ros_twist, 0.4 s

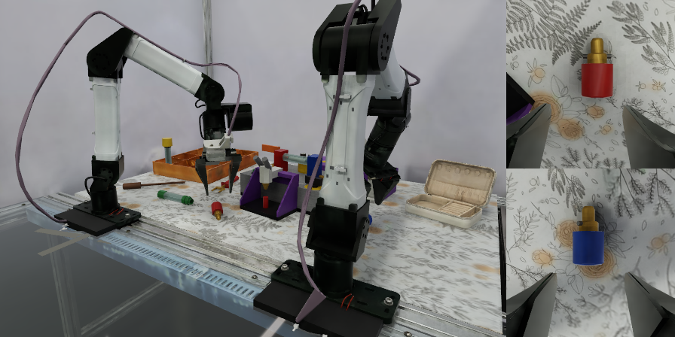R 298 -277 71, 22 36 -91, 86 -51 0, 54. L 171 67 71, -28 -30 -91, -71 71 -2, 58. Camera -482 -471 350, 81 53 -26, 55 -84 -1

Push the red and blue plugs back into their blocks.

right_twist: {linear: {x: 0.000, y: 0.000, z: 0.000}, angular: {x: 0.00, y: 0.00, z: 0.00}}
right_gripper: {position: 0.054}
left_twist: {linear: {x: 0.002, y: 0.000, z: -0.001}, angular: {x: 0.01, y: 0.00, z: 0.00}}
left_gripper: {position: 0.055}
